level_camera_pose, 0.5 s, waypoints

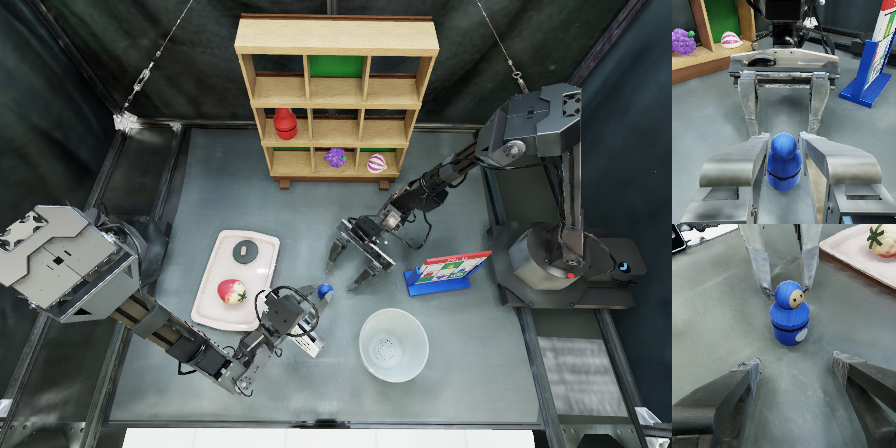R 18 707 226, -63 38 -67, -73 1 69, 55. L -16 665 186, 65 25 71, 74 0 -67, 21. Camera 723, 1 89 46, 100 -2 0
R505677307437538433427501569055 L496666296565525571574500433021

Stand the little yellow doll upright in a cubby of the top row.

R498677298438538432426500567054 L496666296565525571574500433000
